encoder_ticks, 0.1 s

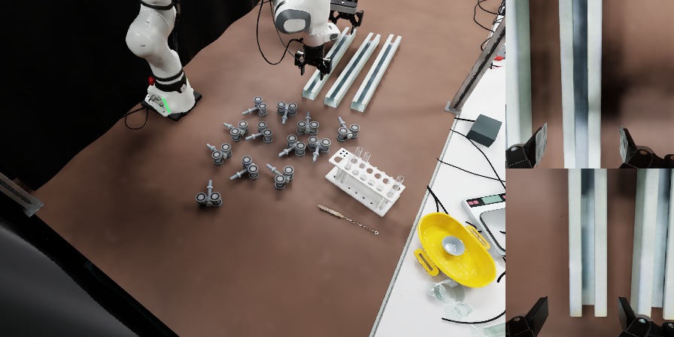R joints 22 18 13 -128 1 149 -59, 453 -191 88, 0 10 -99, 100 5 1, 76. L joints -18 20 -22 -125 14 144 38, 432 173 88, 0 0 -100, -100 -4 0, 75. Camera 843 -1145 870, -36 46 -81, 84 54 -7
2295,2258,2196,594,2060,3742,1373,76,1845,2280,1795,622,2206,3684,2481,75

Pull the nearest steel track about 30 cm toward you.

2303,2294,2192,609,2048,3763,1384,76,1839,2310,1807,630,2226,3705,2470,76
